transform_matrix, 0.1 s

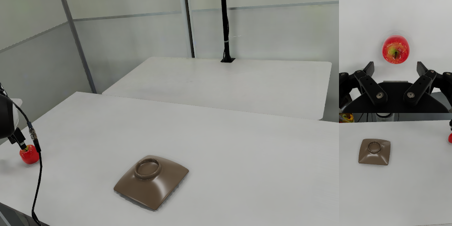R 358 577 101, 0 -1 -100, -1 -100 1, 89. Camera 49 -609 744, 62 58 -52, 59 -79 -18
matrix: 1.000 -0.009 -0.004 0.358 -0.009 -1.000 -0.014 0.577 -0.004 0.014 -1.000 0.101; gripper: 0.089

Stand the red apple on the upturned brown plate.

matrix: 1.000 -0.004 -0.002 0.378 -0.004 -1.000 -0.005 0.579 -0.002 0.005 -1.000 0.062
